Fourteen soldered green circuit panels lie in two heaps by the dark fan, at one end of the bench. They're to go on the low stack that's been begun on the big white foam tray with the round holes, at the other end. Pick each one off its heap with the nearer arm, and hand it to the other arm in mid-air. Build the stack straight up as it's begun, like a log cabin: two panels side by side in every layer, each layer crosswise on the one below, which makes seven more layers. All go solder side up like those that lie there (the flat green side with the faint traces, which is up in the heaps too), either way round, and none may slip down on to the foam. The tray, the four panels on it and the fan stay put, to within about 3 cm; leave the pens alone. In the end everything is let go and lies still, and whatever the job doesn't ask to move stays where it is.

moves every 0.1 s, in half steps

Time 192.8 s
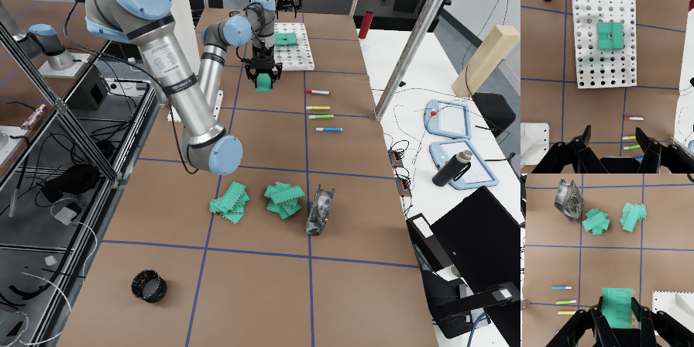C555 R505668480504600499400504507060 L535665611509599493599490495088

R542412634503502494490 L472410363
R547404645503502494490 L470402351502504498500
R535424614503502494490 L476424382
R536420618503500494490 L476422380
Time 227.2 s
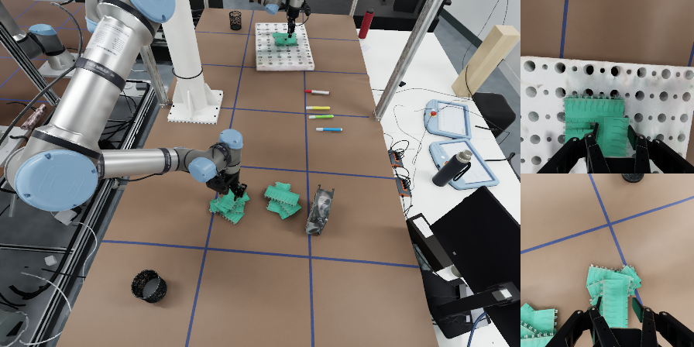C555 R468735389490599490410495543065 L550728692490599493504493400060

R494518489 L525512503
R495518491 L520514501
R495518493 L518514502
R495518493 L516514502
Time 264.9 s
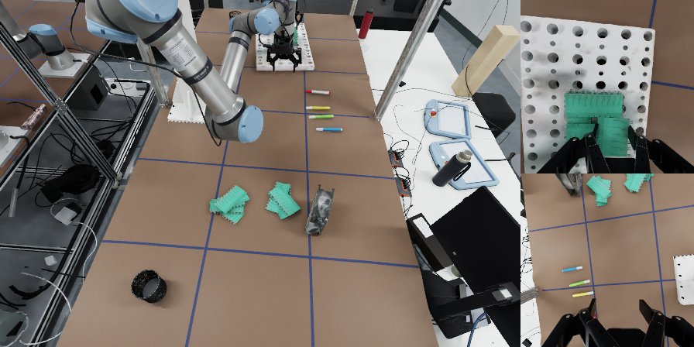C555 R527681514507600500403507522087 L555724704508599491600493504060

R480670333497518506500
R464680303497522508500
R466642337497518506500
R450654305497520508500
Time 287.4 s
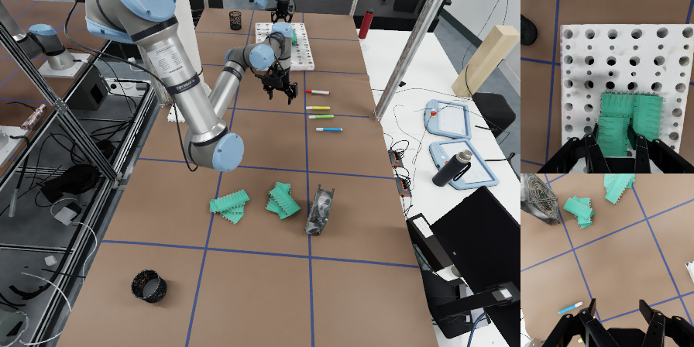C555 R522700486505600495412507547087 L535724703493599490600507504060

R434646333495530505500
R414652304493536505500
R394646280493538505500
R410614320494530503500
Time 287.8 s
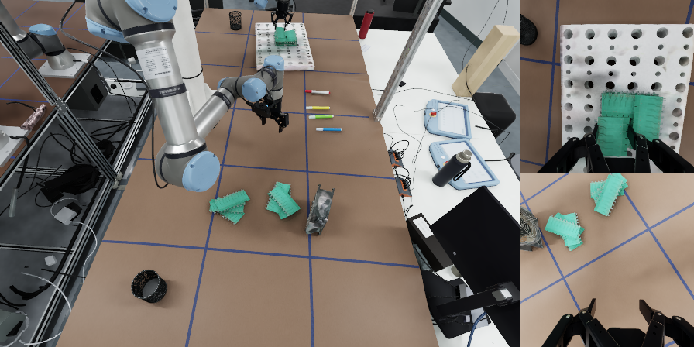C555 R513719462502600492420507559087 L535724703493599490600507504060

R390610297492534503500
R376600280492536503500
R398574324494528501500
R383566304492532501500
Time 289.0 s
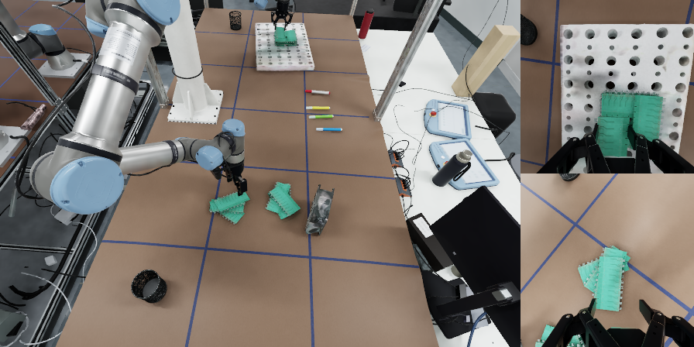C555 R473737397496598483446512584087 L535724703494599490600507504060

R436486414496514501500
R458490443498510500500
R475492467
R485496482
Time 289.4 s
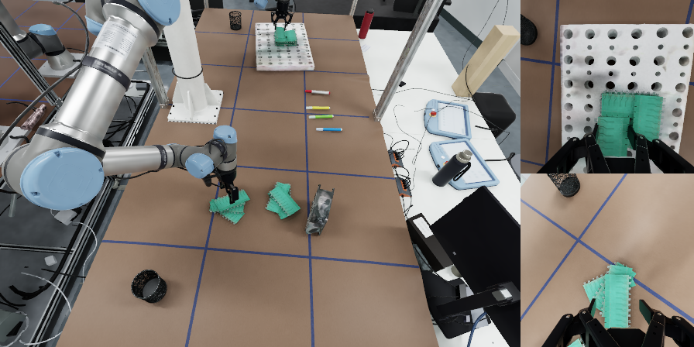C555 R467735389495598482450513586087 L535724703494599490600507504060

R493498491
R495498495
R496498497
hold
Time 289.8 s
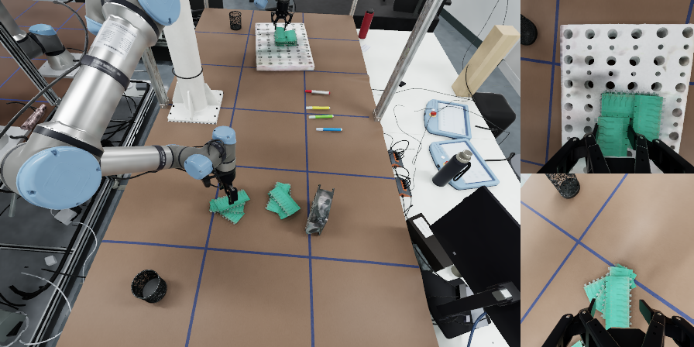C555 R466735388495598482451513586087 L535724703494599490600507504060

hold
hold
hold
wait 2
R496508499500500500478 L499504510
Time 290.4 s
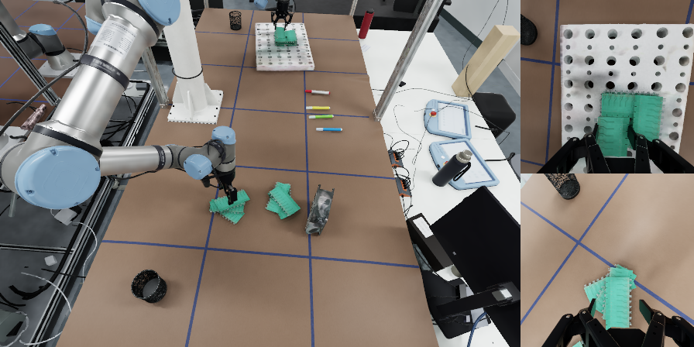C555 R466735388495598482451513586087 L535724703494599490600507504060

R492514497500500500478 L500508518
R489520495500500500478 L499512526
R487524492 L500514530
R487524490500500500489 L500514532
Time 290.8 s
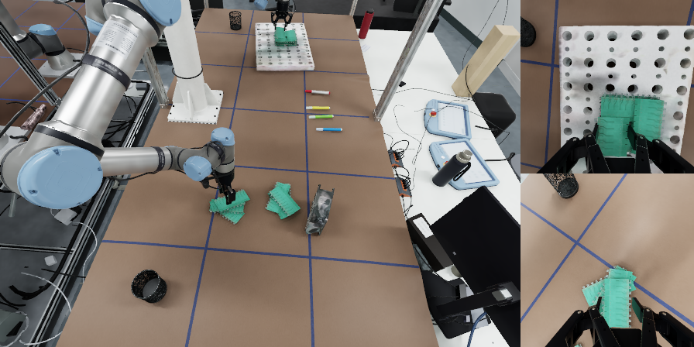C555 R465737388495598483451513586065 L535725705493599490600507504060

R487520492 L500512528
R489520491 L499512526
R491520493 L499514522
R493520493 L499514520
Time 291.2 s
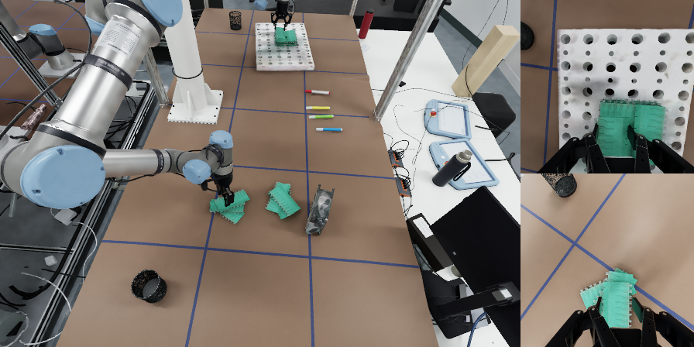C555 R463739387495598483451513586065 L535727708493599490600507504060

R495518493 L498514518
R495518495 L500514516
R497516494 L500514514
R497514496 L500512512
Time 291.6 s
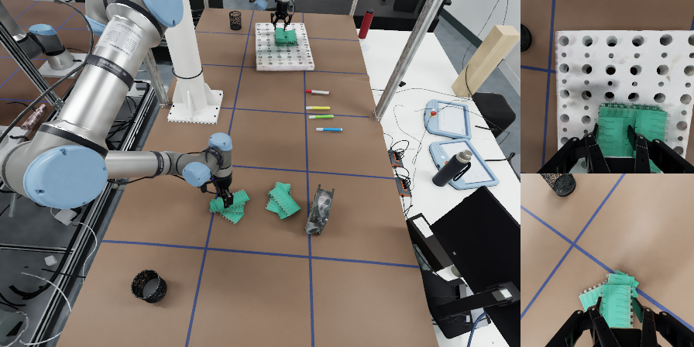C555 R462741386495598482451513586065 L534729710493599490600507504060

R498514498500500502500 L499512510
R498512498 L499510508
R500512498 L499510508
R500510500 L501508508
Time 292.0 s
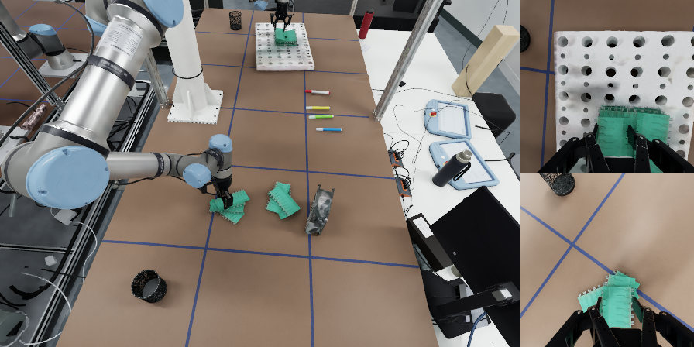C555 R462742386494598482451512586065 L534730711493599490600507504060

R500510500 L501508506
R500508500 L501508506
R500508500 L501508504
R500508500 L500508502
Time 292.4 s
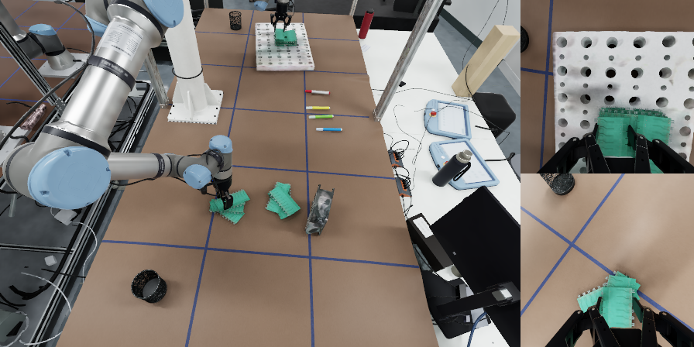C555 R462743386494598483451512586065 L534731712493599490600507504060

R500510500 L500506500
R500510500 L500506500
R502510500 L500506500
R502508500 L500506500
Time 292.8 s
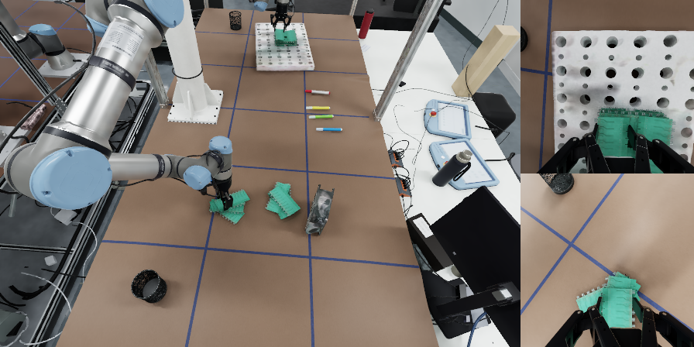C555 R461744386494598483451512586065 L534732712493599490600507504060

R502508500 L500508500
R502508500 L500506500
R502508500 L500506498
R502508500 L500506498
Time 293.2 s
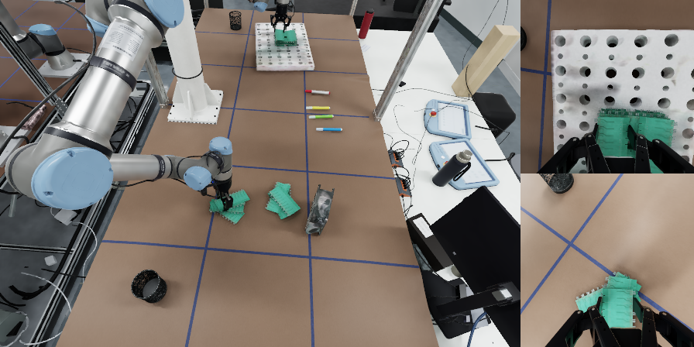C555 R461745386494598483451512586065 L534733712493599490600507504060

R502506500 L500504498
R502504500
hold
hold
hold
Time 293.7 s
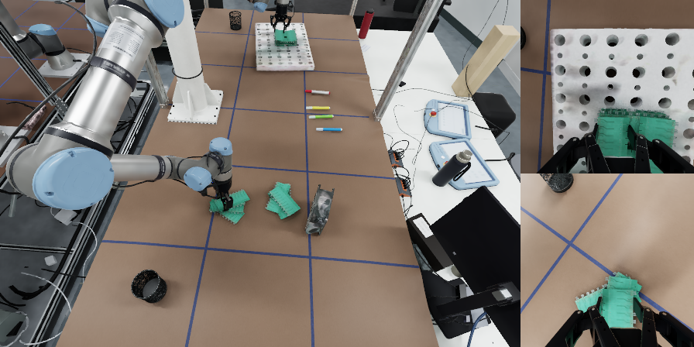C555 R462745386494598483451512586065 L534733712493599490600507504060

R502500502 L502500500500500498514
R502498502 L500500500500500498511
L500500502500500498511
L500500502500500500511
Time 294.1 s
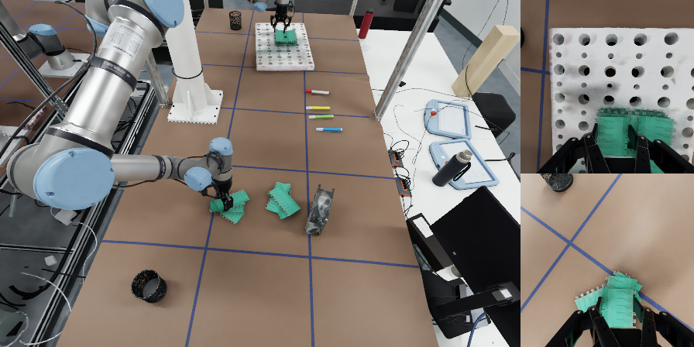C555 R462746386494598483451512586065 L534733711494599490600506503067

R500496500502500500493 L498500502500500500508
R500498500502500500493
R498484500502500500493 L498486502
R498470500 L498472500
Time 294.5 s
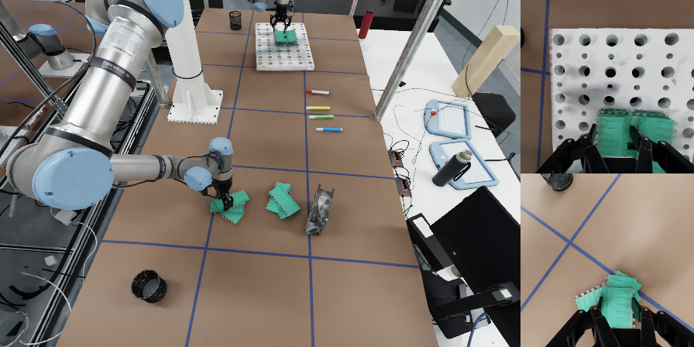C555 R462745386494598483451512586060 L534733712494599490600506504071

R506444517500496500466 L499444478500500500509
R515420536500492498467 L498422456500502498509
R529404569500484498467 L495406416500502498517
R541392595501478496490 L493398386501502496517
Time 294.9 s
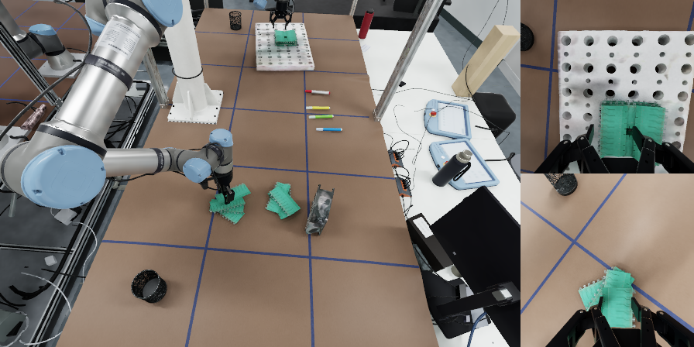C555 R464737390495599484448512585060 L534725707495599490600506503079

R550388616501474496490 L492394362501502496510
R556386632501472496490 L490394348501504496508
R544412605501478496490 L490418378
R545412609501478496490 L491418374501504496500
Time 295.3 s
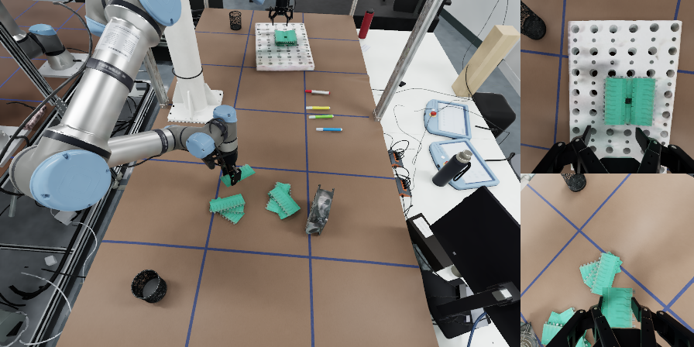C555 R470724404498599484440512579060 L533713691496599491600504502087

R547410611501478496490 L491416368
R553402624503474496490 L491410356501502496500
R556394634503472496490 L489402344501504494500
R544416605504478497490 L492424378
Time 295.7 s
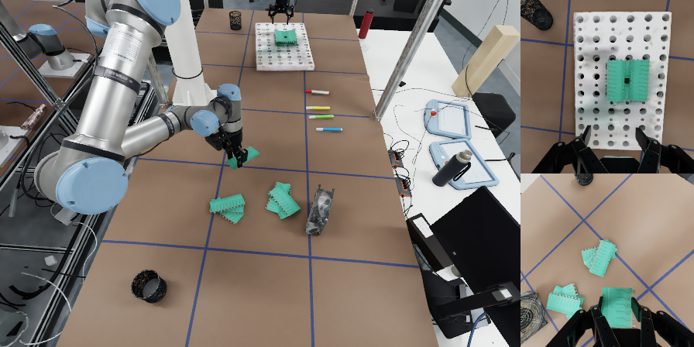C555 R476713419502599485432512573060 L532703675498600491600502501087

R544414607504478497490 L491420374
R547410611502476498490 L491418370501502496500
R551402624504474497490 L489410356501502496500
R556394634504472497490 L489402344501504494500
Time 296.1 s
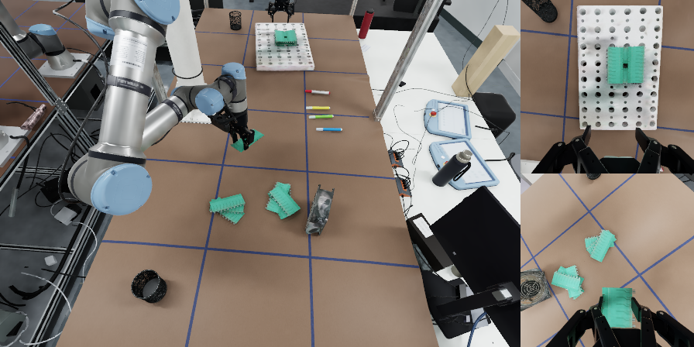C555 R482702432504599487425512566060 L531693660499600492600501500087

R544416605502478498490 L490422378
R544414607504478497490 L489420374
R545410611504476497490 L489418370501504496500
R551402624504474497490 L489410356
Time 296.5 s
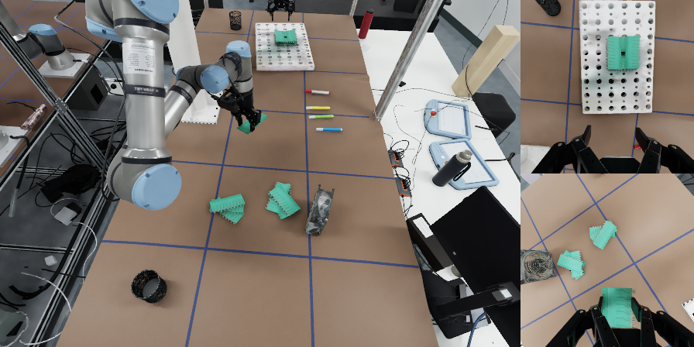C555 R487691446506599489419512558060 L530684644501600492600499498087

R554394636503472496490 L487402344501504496500
R542416605504478497490 L490422378
R545412609504478497490 L489420374499502496500
R547410611504478497490 L489416372499502496500
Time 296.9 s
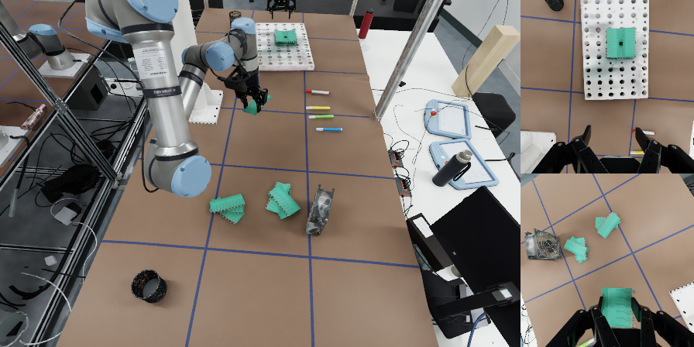C555 R493680460509599491414512550060 L529673628503600493600497497087

R551402624504474497490 L489408358501502494500
R556394634504472497490 L488400346501504494500
R544418605502478498490 L490422378
R545414609504478497490 L487420375
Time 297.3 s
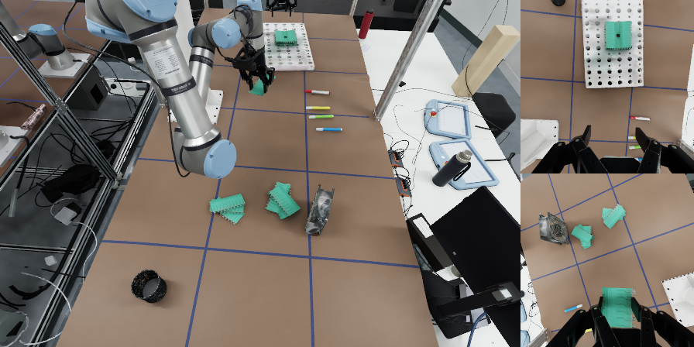C555 R500669475511599494409512540060 L528663611505600493600495496087

R547412613504478497490 L487418371499504496500
R551402624504474499490 L487408356501504496500
R556394636504472499490 L488402346501504494500
R544416607504478499490 L490422378
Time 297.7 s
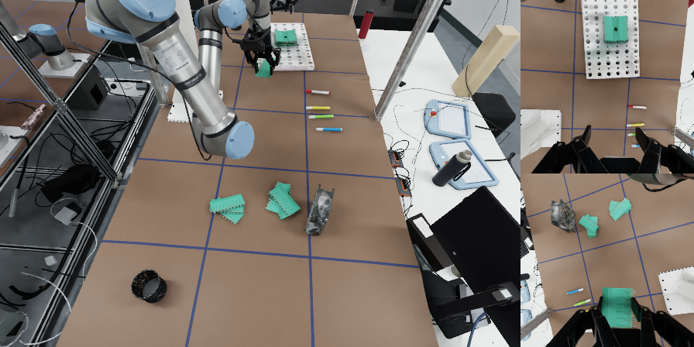C555 R506658489512599497406512531060 L527653595507600494600493494087

R545412611504478499490 L490420376
R545410613504478499490 L489418370499502496500
R551402626504474499490 L487410358501502496500
R556394636504472499490 L485402345501504496500
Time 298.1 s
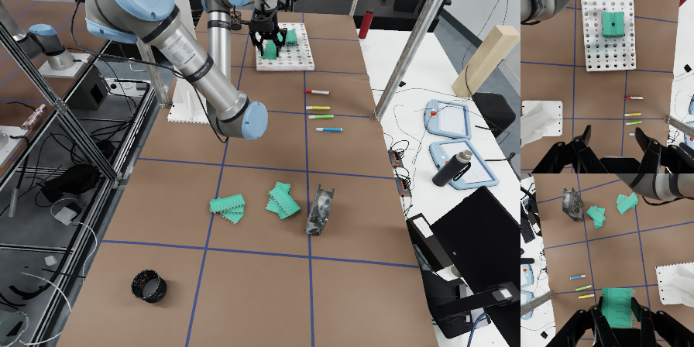C555 R511647503512599500403512522060 L526643580508599494599491493087

R544416607504478499490 L488422379
R545414609504480499490 L487418375
R545410613504480499490 L487416371499502496500
R545414609502484500490 L490418376
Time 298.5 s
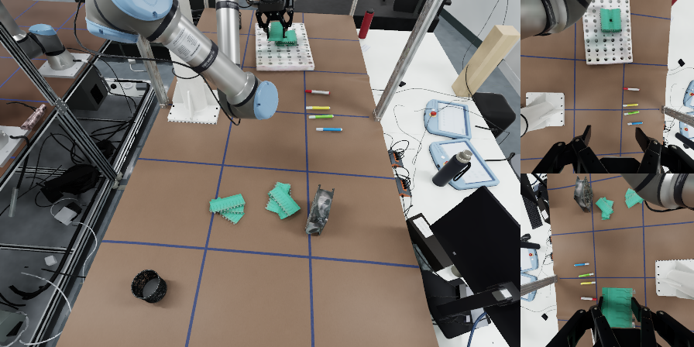C555 R517636517513599503402512513060 L525634564510599494599490492087

R542418603502486500490 L488422382
R530440577500492500490 L491442414
R521460550 L492462443
R512478529 L496478466
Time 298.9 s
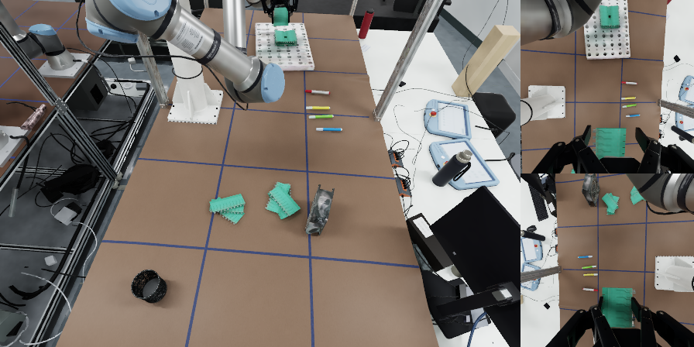C555 R521628527513599504401512509060 L524626553511599494599489492087

R506490513 L498488482
R503496506 L497494490
L497496494
L498498498
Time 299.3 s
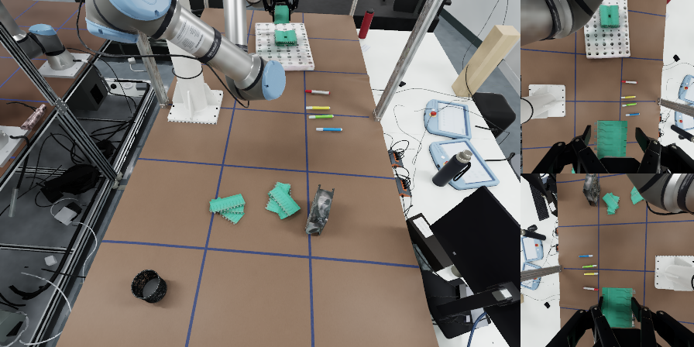C555 R522627528513599504401512509060 L523625551511599494599489492087

hold
hold
hold
L500502498500500500485
L499504496500500500485
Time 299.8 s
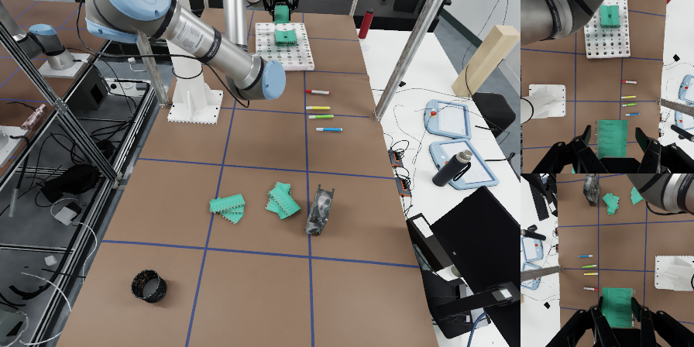C555 R522627528512599504401512509060 L523625551511599494599489492087

L499504496500500500485
L501506494
L501506494
L501506494
